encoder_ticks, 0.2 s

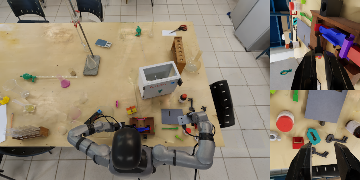R joints -86 -117 88 0 13 -22 64, 222 -349 166, 26 -3 -97, 95 20 25, 31. L joints -66 77 -89 -30 31 -19 4, 175 -3 85, 5 -90 -44, -11 44 -89, 11. Camera -12 -25 1024, 44 1 -90, 0 -100 -1
1069,713,3046,2052,2195,1801,2771,31,1294,2920,1030,1708,2395,1833,2091,11

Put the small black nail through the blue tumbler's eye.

1069,713,3046,2052,2195,1801,2771,31,1200,2838,1055,1743,2491,1779,2028,0
